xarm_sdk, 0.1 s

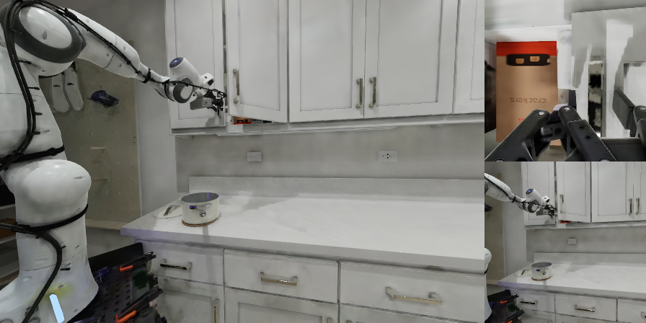R 627 247 626, 83 45 -34, -48 88 -1, 39. Camera 153 -599 350, 61 79 -5, 79 -61 -2
arm.set_servo_cartesian([626.7, 246.5, 626.5, -179.0, 69.9, -150.7])
arm.set_gripper_position(378)

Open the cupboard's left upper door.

arm.set_servo_cartesian([625.0, 245.5, 628.5, -179.1, 70.0, -150.7])
arm.set_gripper_position(377)
